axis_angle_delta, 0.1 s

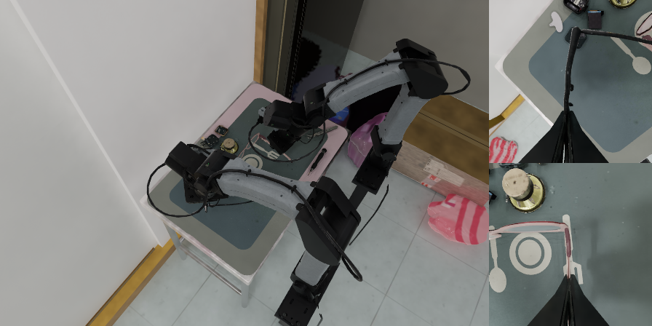R 292 -68 55, 42 4 -91, -13 -99 -10, 2. L 347 201 122, 32 -17 -93, -71 -69 -11, 5. Camera 26 499 970, 28 -43 -86, -83 -55 0

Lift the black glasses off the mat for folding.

right position: 0.3 0.1 -0.9; rotation: -0.60 0.11 -0.80 1.3; gripper: 0.0
left position: 0.2 0.0 0.4; rotation: -0.12 -0.93 -0.35 1.1; gripper: 0.0
